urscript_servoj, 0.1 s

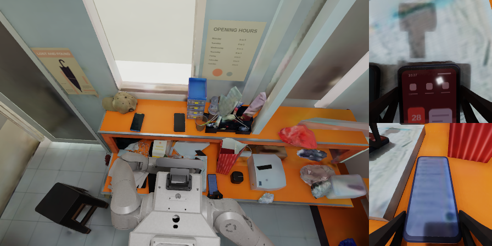R joints 39 -45 30 105 -30 19 -30, 243 -259 20, 89 7 -46, 8 -100 0, 70. L joints 51 22 -104 -95 109 18 -59, 397 -95 42, 29 -13 -95, -42 -91 -1, 80. Camera -102 -21 1536, 54 1 -84, 5 -100 2
servoj([0.6877, -0.7905, 0.5286, 1.8274, -0.5183, 0.3257, -0.5309]) # right
rq_move(56) # right
servoj([0.8937, 0.3816, -1.8211, -1.6560, 1.9060, 0.3075, -1.0348]) # left
rq_move(29) # left

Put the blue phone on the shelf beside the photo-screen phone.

servoj([0.6969, -0.7926, 0.5262, 1.8289, -0.4990, 0.3490, -0.5356]) # right
rq_move(171) # right
servoj([0.9116, 0.3793, -1.8279, -1.6681, 1.9014, 0.2894, -1.0251]) # left
rq_move(145) # left
